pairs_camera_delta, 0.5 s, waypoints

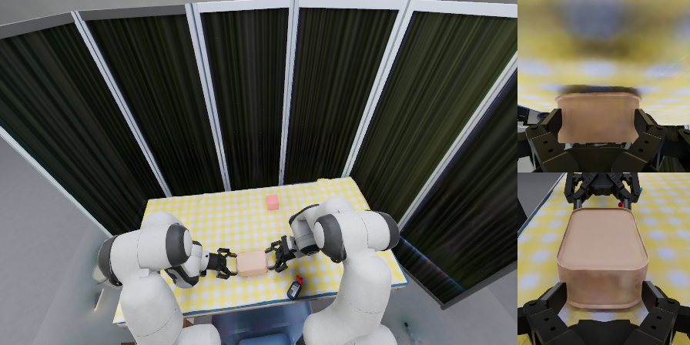R 45 444 1094, -83 46 32, -11 -69 71, 80. L -117 464 1086, 86 30 41, -10 -70 71, 80. Camera 1138, -3 -70 -72

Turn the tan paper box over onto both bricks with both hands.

R: position x=+1 y=+5 z=+5 rotation rx=+1.0 ry=+0.2 rz=+0.4 grip=+5 | L: position x=+1 y=+3 z=+5 rotation rx=+0.9 ry=-0.2 rz=-0.7 grip=+5
